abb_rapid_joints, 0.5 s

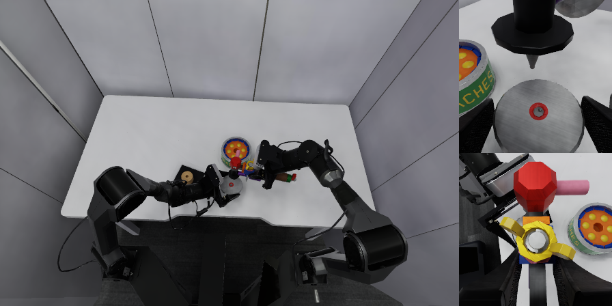R joints 15 82 -57 42 58 -82, 261 -110 208, 12 61 -78, 98 -21 -1, 29. L joints -43 111 -37 26 -44 -10, 263 -38 78, 37 -80 -47, -90 -44 3, 86. Camera -89 -22 936, 50 -1 -87, 2 -100 2
T_ROB_R: MoveAbsJ [14.8,82.0,-57.0,41.9,58.4,-82.2], vmax, fine, tool0;
T_ROB_R: g_MoveTo 28.7;
T_ROB_L: MoveAbsJ [-42.9,111.4,-37.0,26.4,-44.5,-9.5], vmax, fine, tool0;
T_ROB_L: g_MoveTo 85.6;

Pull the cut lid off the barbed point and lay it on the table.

T_ROB_R: g_MoveTo 0.0;
T_ROB_L: MoveAbsJ [-49.7,120.6,-34.8,8.2,-54.1,-0.3], vmax, fine, tool0;
T_ROB_L: g_MoveTo 44.7;
